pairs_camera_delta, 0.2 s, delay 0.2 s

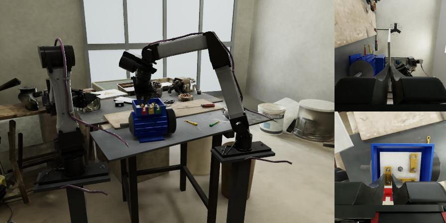R -111 -38 1107, -18 53 83, 96 -8 26, 15. L -312 -71 1124, 57 -26 78, -1 -95 -30, 4. Camera 484, 0 -95 -32

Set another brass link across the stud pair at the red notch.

R: position x=+0 y=+7 z=+2 rotation rx=-0.3 ry=+0.3 rz=-1.0 grip=-15 | L: position x=+0 y=+0 z=+0 rotation rx=-0.1 ry=+0.0 rz=+0.0 grip=-4
